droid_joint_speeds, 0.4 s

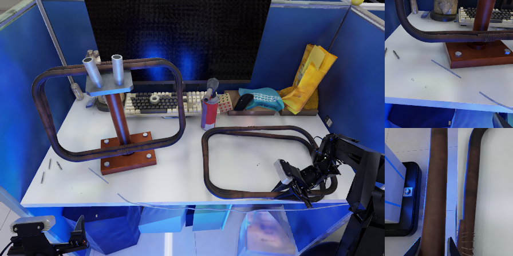R joints -22 121 86 -82 -41 -119, 322 -316 67, -8 72 -69, 99 -2 -14, 19. L joints -8 10 4 -8 -7 -4, 247 292 138, 97 -2 -25, 0 -100 5, 88. Camera -3 2 719, 69 -8 -72, -8 -100 4

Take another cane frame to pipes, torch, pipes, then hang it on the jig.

[0.00, 0.01, 0.01, -0.01, -0.01, -0.01, 1.00, 0.00, 0.00, 0.00, 0.00, 0.00, 0.00, 0.00]
